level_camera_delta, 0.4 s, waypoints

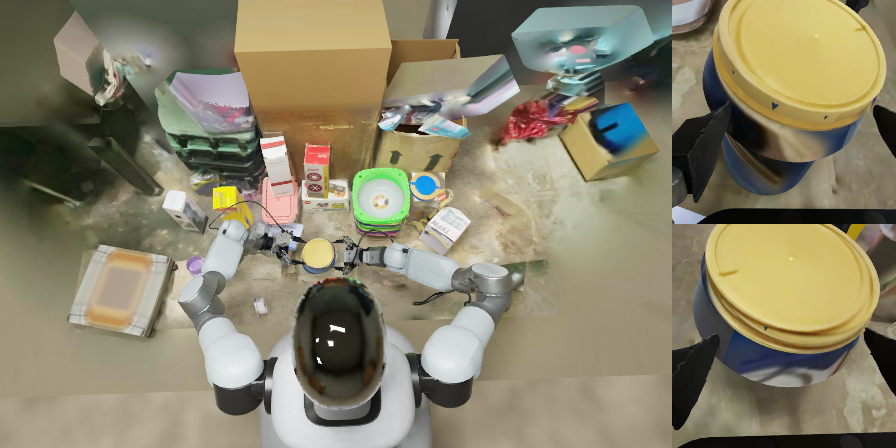R -45 1463 419, -79 57 20, 2 -31 95, 89. L -145 1462 426, 83 55 -10, -1 -15 -99, 88. Camera 1609, -2 94 35, 100 2 0

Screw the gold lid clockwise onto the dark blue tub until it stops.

R495495498504500501476 L510496499496502498478
